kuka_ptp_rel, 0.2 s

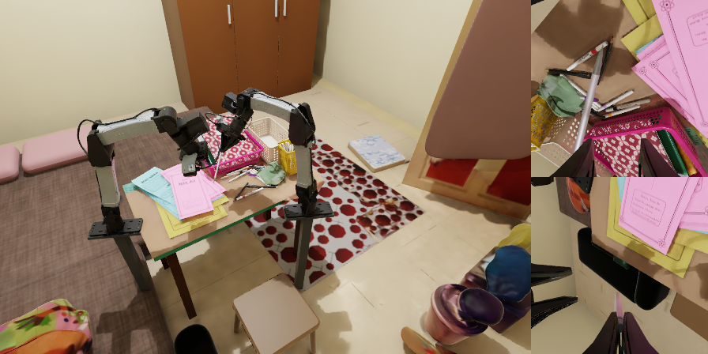R joints 49 99 101 -78 -45 21, 140 -58 256, -42 59 -69, 37 -58 -73, 5. L joints -85 100 109 -77 -11 108, 67 15 246, 22 -35 -91, 22 93 -30, 29. Camera -866 -114 951, 76 -9 -65, -12 -99 0

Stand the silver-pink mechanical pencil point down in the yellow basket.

R: PTP_REL {A1 -6.89, A2 -2.61, A3 2.29, A4 -1.70, A5 4.42, A6 -2.15}
R: GRIP(0.6)
L: PTP_REL {A1 5.73, A2 -1.19, A3 -1.37, A4 0.60, A5 0.86, A6 -5.07}
L: GRIP(29.7)
